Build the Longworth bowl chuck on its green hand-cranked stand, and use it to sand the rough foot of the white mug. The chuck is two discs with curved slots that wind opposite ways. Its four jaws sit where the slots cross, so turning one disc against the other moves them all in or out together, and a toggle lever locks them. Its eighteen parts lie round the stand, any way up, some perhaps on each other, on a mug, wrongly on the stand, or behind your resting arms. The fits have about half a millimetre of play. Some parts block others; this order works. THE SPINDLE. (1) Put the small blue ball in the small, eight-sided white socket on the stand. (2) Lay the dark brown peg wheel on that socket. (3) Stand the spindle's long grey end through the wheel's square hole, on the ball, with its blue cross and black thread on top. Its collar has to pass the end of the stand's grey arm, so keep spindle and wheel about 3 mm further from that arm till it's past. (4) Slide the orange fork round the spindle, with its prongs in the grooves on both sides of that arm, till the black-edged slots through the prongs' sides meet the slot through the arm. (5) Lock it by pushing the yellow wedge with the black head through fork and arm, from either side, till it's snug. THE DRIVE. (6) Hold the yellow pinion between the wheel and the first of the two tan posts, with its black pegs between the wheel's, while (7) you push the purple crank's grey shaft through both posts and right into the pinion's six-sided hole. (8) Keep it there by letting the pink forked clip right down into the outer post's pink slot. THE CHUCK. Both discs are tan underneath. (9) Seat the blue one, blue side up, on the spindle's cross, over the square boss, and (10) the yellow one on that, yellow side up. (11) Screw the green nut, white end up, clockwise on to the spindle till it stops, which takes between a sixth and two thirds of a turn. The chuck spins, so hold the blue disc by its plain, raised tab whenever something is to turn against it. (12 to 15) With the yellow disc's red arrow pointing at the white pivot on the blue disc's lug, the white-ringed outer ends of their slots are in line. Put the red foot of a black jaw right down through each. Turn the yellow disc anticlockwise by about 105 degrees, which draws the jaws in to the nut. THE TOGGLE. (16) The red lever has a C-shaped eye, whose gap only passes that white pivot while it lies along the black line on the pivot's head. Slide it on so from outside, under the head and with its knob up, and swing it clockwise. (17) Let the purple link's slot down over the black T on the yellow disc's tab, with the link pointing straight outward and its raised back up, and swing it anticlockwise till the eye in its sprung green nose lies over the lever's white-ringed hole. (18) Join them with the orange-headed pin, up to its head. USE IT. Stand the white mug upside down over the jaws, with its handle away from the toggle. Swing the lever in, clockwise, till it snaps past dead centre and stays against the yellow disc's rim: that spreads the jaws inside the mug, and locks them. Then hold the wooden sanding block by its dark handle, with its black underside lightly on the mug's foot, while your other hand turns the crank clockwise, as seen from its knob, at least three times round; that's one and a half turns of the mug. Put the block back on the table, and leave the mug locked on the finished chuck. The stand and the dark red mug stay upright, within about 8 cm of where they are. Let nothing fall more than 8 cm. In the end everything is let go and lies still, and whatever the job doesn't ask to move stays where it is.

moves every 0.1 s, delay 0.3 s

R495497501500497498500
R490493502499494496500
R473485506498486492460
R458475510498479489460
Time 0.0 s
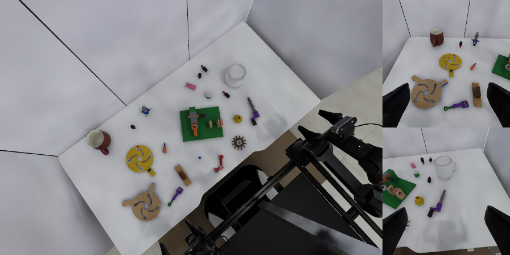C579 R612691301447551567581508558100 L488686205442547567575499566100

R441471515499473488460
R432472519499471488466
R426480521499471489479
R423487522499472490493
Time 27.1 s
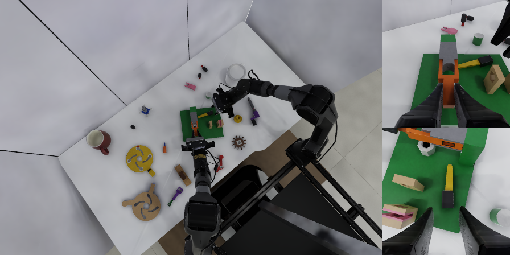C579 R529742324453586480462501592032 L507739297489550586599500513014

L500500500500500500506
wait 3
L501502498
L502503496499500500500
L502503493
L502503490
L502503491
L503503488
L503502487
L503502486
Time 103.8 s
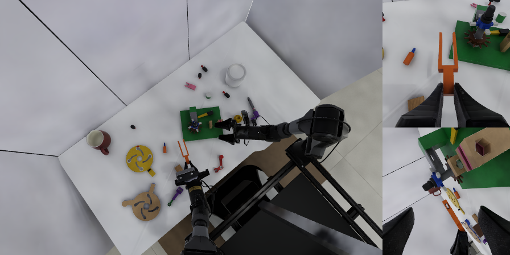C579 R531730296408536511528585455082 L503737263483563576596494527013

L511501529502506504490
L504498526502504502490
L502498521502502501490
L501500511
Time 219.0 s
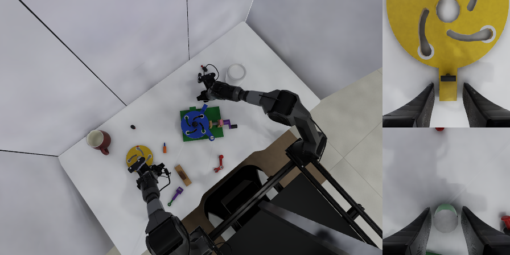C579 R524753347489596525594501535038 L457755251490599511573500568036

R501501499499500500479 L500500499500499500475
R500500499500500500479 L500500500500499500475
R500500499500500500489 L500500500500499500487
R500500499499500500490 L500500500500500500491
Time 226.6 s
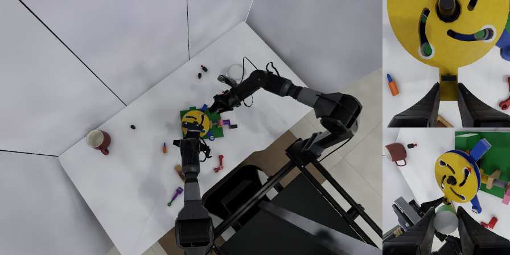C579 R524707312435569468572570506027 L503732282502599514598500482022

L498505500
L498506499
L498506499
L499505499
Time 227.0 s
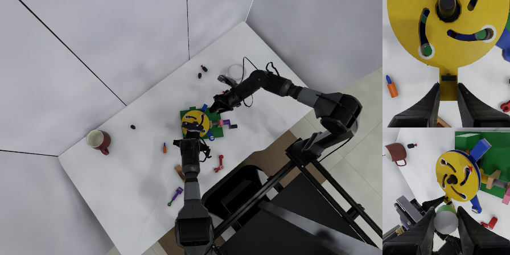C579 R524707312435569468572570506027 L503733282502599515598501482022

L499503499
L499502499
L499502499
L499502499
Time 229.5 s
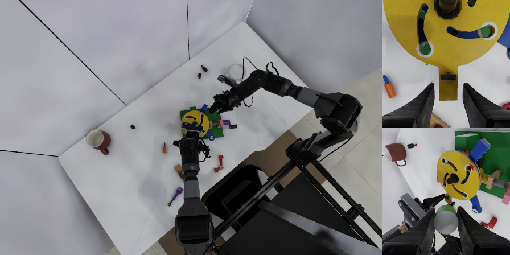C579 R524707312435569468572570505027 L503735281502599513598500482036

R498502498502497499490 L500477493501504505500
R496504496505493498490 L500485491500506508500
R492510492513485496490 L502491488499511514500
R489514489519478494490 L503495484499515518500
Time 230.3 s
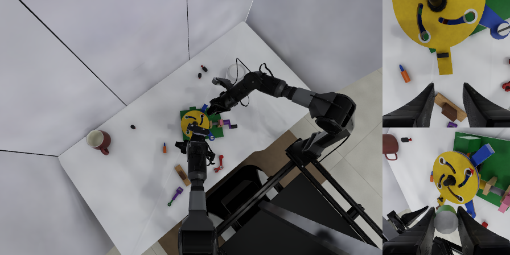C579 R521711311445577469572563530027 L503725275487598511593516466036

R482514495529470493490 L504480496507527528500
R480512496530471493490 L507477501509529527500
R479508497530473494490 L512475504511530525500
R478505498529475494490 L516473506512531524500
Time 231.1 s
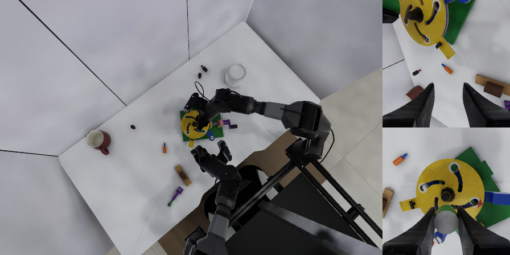C579 R508720306471596495538516591027 L508714270449574544532564430036

R494508500507495499490 L529477505512524512500
R494508500505497501490 L523483503509519509500
R495504500503498501490 L515489502506511504500
R496502500503499501490 L509494501504506501500
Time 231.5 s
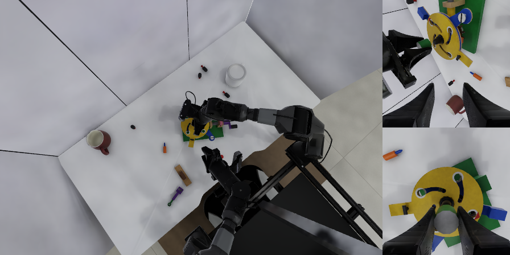C579 R506722306474597504528504596027 L517707272455557569495575435036

R497500499 L505496500502503500500
R497499499 L504497500
R497499499 L504497500
R497499499 L504497500
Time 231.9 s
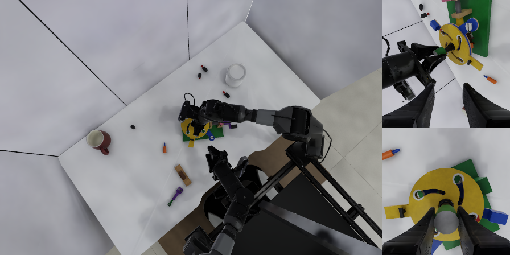C579 R506723306474596505528503596027 L520705272458552574487578438036

R497499499 L503498500
R498500500 L502499500
hold
hold
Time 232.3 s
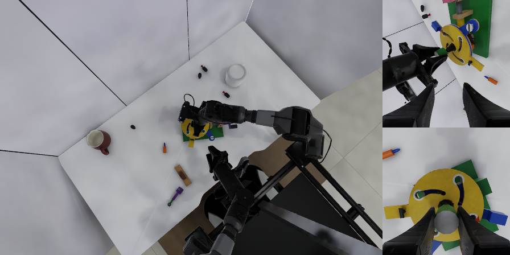C579 R505723306474596506526501596027 L520704272459552575487578439036

hold
hold
R500501500
R500502500
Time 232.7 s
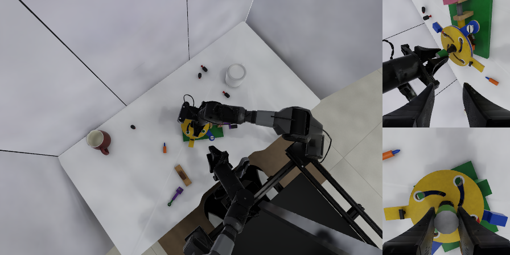C579 R505723306473596506527501596027 L521704272459552575486578439036

R500505501
R501507501
R502508501
R502508501
R502508501
R502508501
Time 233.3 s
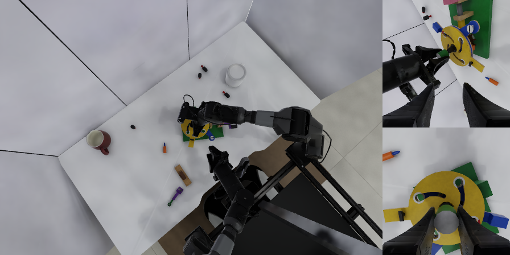C579 R504724306473596506527501596027 L521704272459552575486578439036

R502508501
R502508501
R502507501
R502507501
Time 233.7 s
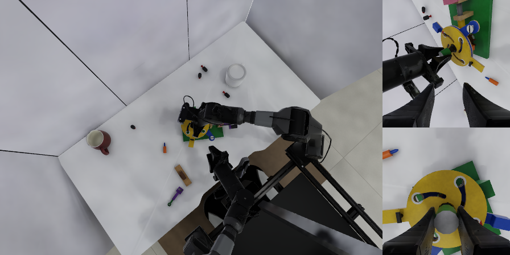C579 R505726306473596506526501596027 L521704272459552575486578439036

R502508502
R502509501
R501509501
R501508502
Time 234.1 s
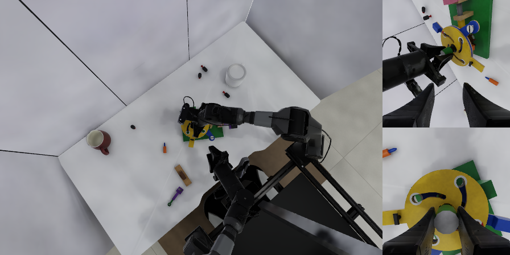C579 R505728306472596507526501596027 L521704272459552575486578439036

R501506502
R501504502
R502504501
R502504501
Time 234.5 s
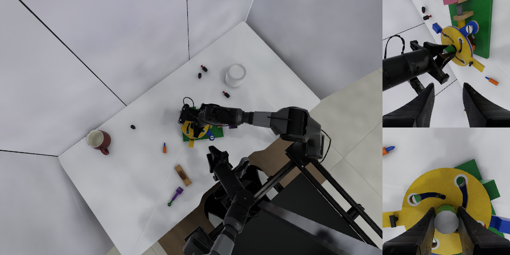C579 R505730306473596507526501596027 L521704272459552575486578439036

R502504501
R500500500
hold
hold
hold
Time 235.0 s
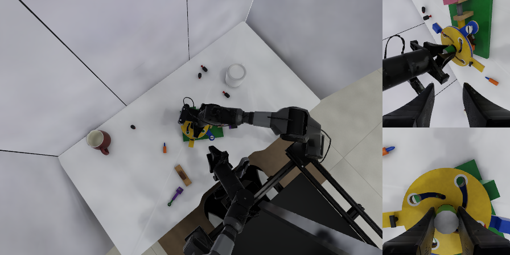C579 R505730306473596507526501596027 L521704272459552575486578439036

R500500501500500500515
R500500501500500500515
R500500500500500500511
R500498500
R500497500
R500497500
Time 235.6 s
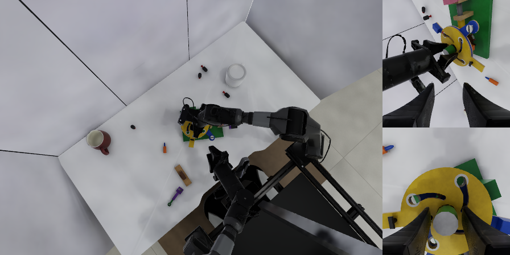C579 R505731306473596506526501596041 L521704272459552575486578439036

R500497500
R500497500
R500498500
R500498500
R500498500
R500498500
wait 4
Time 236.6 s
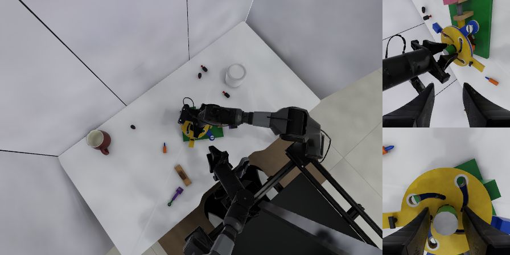C579 R505730306473596507526501596041 L521704272459552575486578439036

R501496500
R502492500
R504483499
R507476498
R508475499498503500500
R507477501496506501500
R505483504493513501500
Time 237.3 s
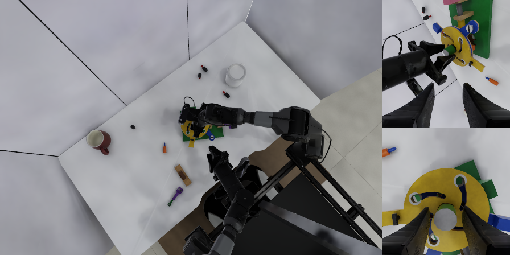C579 R506725306472596507526501596041 L521704272459552575486578439036

R505488507490518502500
R505488510486525503500
R506487512483530504500
R507486513480534504500
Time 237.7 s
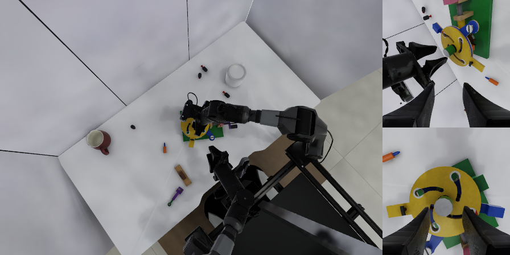C579 R507720307471596506536505593041 L521704272459552575486578439036

R507485513479536504500
R507487513478536503500
R507489513478536502500
R507493513477536501500
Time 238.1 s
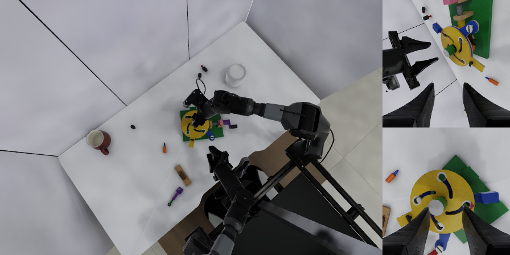C579 R510717312467595499569525568041 L521704272459552575486578439036

R507496512477536501500
R507500511476535499500
R508504511475535498500
R509511510475535496500
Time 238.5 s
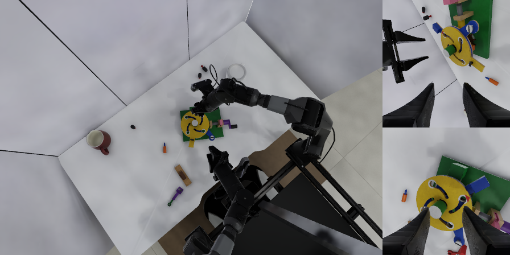C579 R512715317464593493587536533041 L521704272459552575486578439036

R509517510474535495500
R510524508473534493500
R511528508473533492500
R511529508473533491500
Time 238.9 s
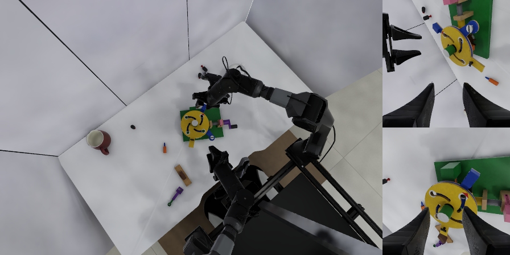C579 R514715321460591486592538488041 L521704272459552575486578439036

R511529507473533491500
R510526506475530491500
R509523505477527492500
R506518503482520494500
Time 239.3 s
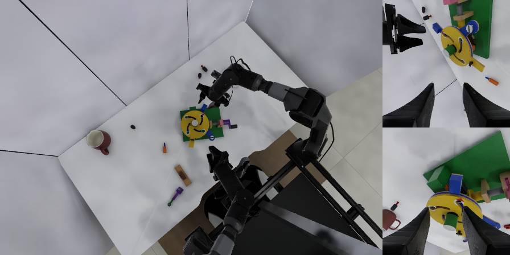C579 R517722325460589477581523446041 L521704272459552575486578439036

R505514501487514495500
R503510498491508497500
R502508497494504498500
R501507497496502498500
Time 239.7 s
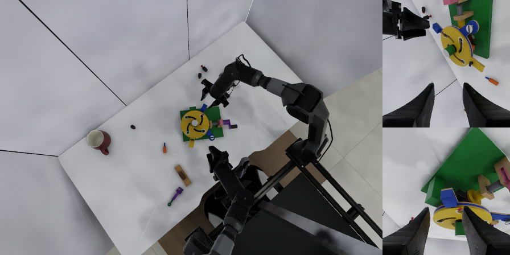C579 R519727327459587472565507424041 L521704272459552575486578439036

R501507497496501498500
R501506497496501498500
R501506498497500499500
R501504498
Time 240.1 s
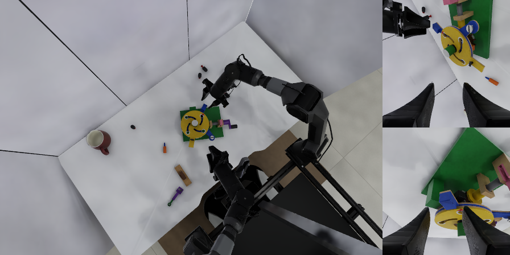C579 R520727327459586471563504422041 L521704272459552575486578439036

R501502498
R501501498
hold
hold
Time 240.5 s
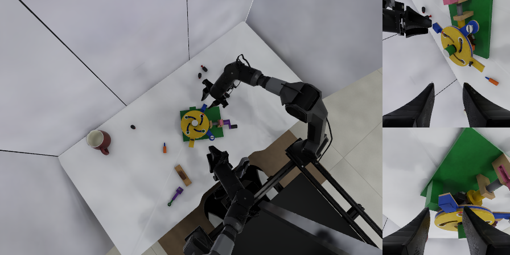C579 R520729327459586470562503422041 L521704272459552575486578439036

hold
hold
R498504498 L499500502501497497500
R496507497 L498500504502494493500
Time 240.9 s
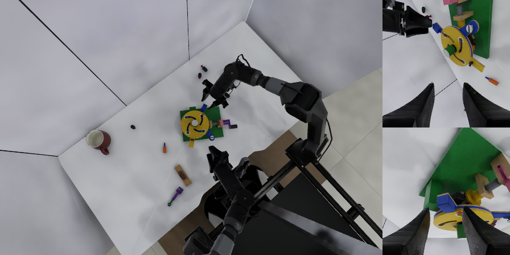C579 R520729326459586469562502422041 L521704272459552575486578439036

R493514494 L496500510505485486505
R490519492501500499500 L494501515506478480505
R493517489 L492505518507472475500
R497514488501501500500 L490507518508469474500
R505508487501503501500 L489508518509468474500
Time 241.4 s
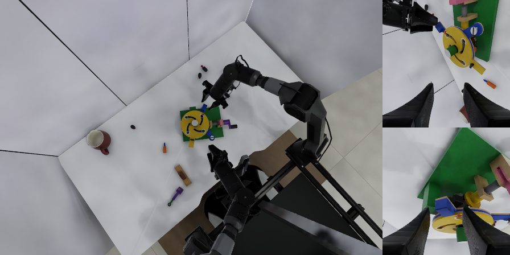C579 R520732325460586468562500422041 L521704275458553574502582442040

R509502487501504502500 L489509517509468475500
R510497486502503502485 L489510517509468475500
R508494485502503503485 L489511517509467475500
R505494487502502502492 L489512516509467475500
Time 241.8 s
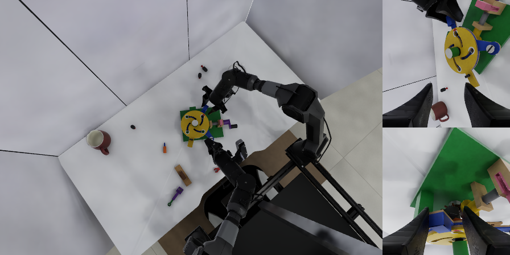C579 R522737321461587469560498420041 L519705281452559564543580458040

R502495491502502503500 L490513516510466475500
R499495495502501502500 L490514516510466476500
R497495497503500502500 L491514516510466476500
R496494498503499502500 L491515516510466477500
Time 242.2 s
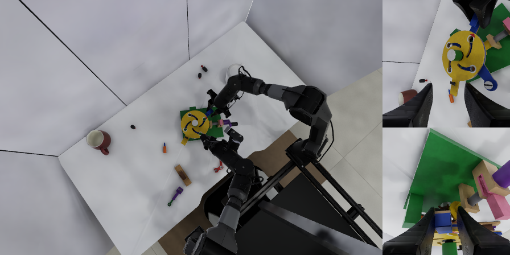C579 R525737317460586470557498418027 L516708287449567554573567487040

R497494499502499502500 L492516516510465477500
R497495499 L492517516510465477500
R497495499 L492518516510465477500
R497496499 L492518516510465478500
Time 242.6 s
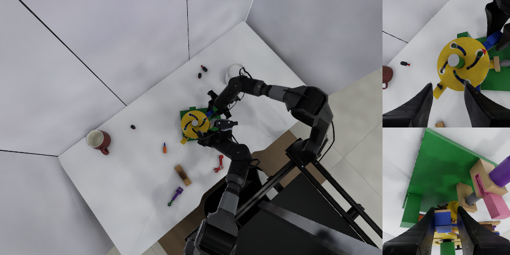C579 R525737317459586471557499418027 L514712293449574544586545525040

R498497500 L492518516510465478500
L493518515509467480500
L493517514508468481500
L495514510506475485500
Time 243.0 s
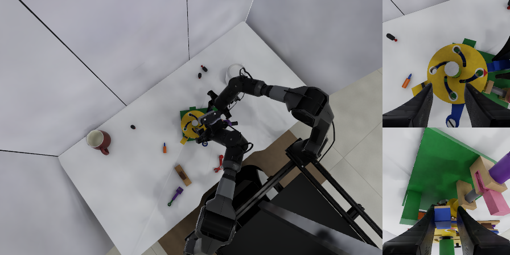C579 R524736316458586471557500418027 L511716299453581535577519560040

L496511507504482489500
L497507503501490494500
L498505501500495497500
L498504500499497499500
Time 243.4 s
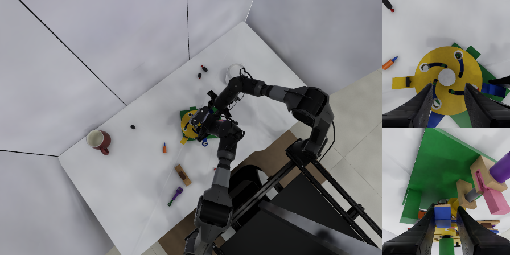C579 R524736317458586471557500418027 L510720303458586529558501581040

L498504500
L498504500
L498504500
L499503500
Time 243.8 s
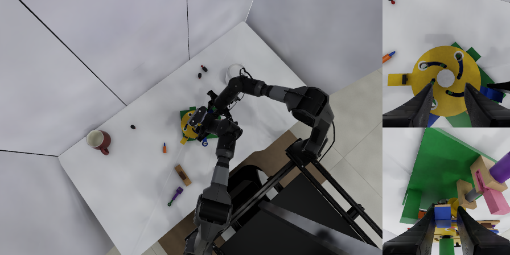C579 R524736317458586471557500418027 L510721304459586529555499583040

hold
hold
hold
R500500500500500500482
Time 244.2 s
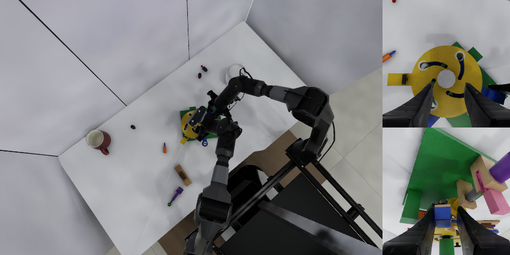C579 R524736317458586471557500418027 L509721304459587527554500584040

R500500500500500500482
R500500500500500500492
R500500500500500500492
R500500500500500500492
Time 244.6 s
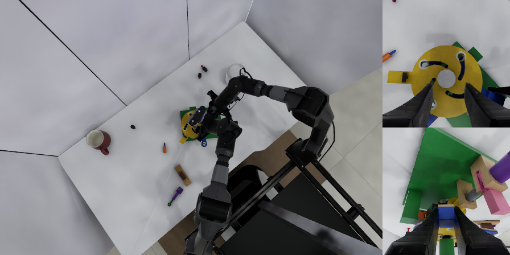C579 R524736317458586471557500418018 L509721304459587527554500584040

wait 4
L499502501
L498503501
L495508503
L494511505
L495512505
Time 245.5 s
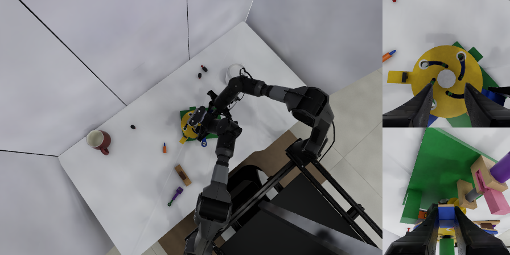C579 R524736317458586471557500418018 L509722304458587527554500584040

L495511505
L496510505
L496510504
L496510503
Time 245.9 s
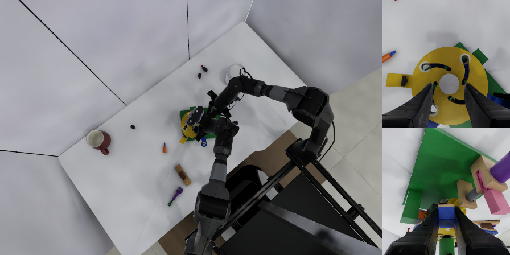C579 R524736317458586471557500418018 L507725304458587525553500585040

L497509503
L497508503
L497508503
L497506502
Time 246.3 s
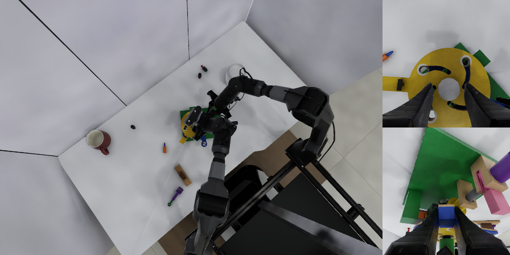C579 R524736317458586471557500418018 L506727305459587525553500585040

L498504502
L499502501
L500502501
L500502501
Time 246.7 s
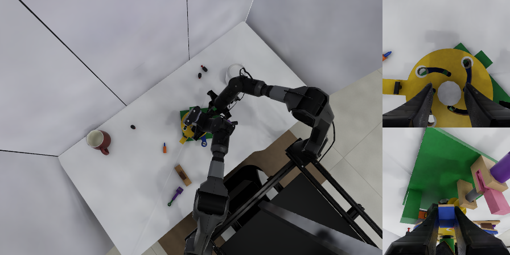C579 R524736317458586471557500418018 L505729305459587526552500585040

L500502501
hold
hold
hold
hold
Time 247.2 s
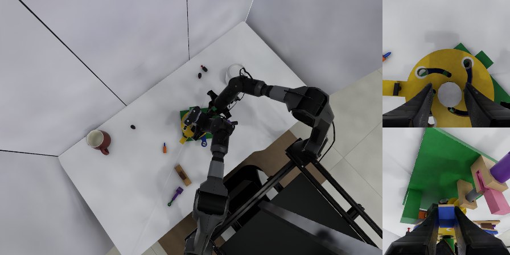C579 R524736317458586471557500418018 L505729305458587526553500585040

L500499500500500500476
L500499500500500500476
L500499500500500500487
L500500500500500500490
